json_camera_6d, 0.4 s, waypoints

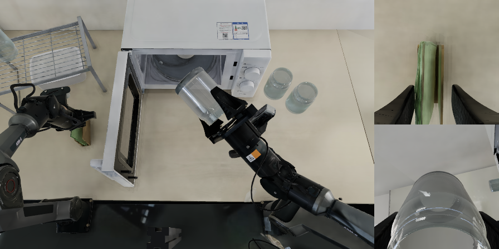R 48 -48 565, -67 -74 5, -37 39 84, 75. L -359 -3 845, -2 18 98, 98 -17 5, 36. Camera 866, -2 -38 -93
{"right": {"position": [0.048, -0.048, 0.565], "rotation": [0.644, -0.546, 0.535, -0.367, 0.393, 0.843], "gripper": 0.075}, "left": {"position": [-0.359, -0.003, 0.845], "rotation": [-0.174, -0.969, 0.175, 0.984, -0.167, 0.054], "gripper": 0.036}}

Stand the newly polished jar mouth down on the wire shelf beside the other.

{"right": {"position": [0.048, -0.048, 0.565], "rotation": [0.646, -0.546, 0.534, -0.366, 0.393, 0.844], "gripper": 0.034}, "left": {"position": [-0.345, -0.042, 0.756], "rotation": [-0.252, -0.964, 0.089, 0.965, -0.257, -0.049], "gripper": 0.076}}
